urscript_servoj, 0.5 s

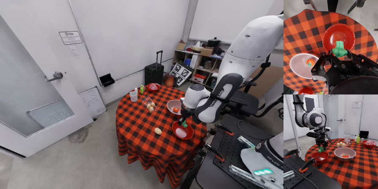R joints -1 24 0 -153 -11 177 10, 397 13 109, 0 0 -100, 0 100 0, 56. Camera 290 520 748, 58 -52 -63, -68 -73 -3
servoj([-0.0121, 0.4133, -0.0018, -2.6645, -0.1929, 3.0879, 0.1802])
rq_move(85)

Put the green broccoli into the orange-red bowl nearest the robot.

servoj([0.0433, 0.6593, -0.0425, -2.5551, -0.1831, 3.2187, 0.1997])
rq_move(209)
